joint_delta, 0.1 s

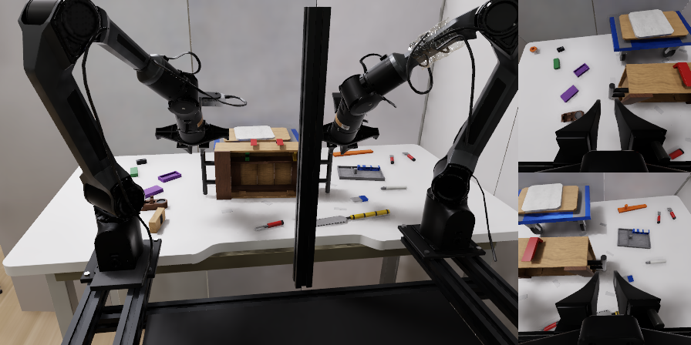R joints 58 78 -34 -59 46 103, 248 -163 148, 66 -6 -75, -8 -100 1, 22. L joints -43 75 -32 60 30 -86, 277 179 153, 67 -4 -74, -8 -100 -2, 22. Camera -617 126 475, 91 -10 -40, -11 -99 0

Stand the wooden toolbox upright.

R479503491481482498499 L512518487523482487500
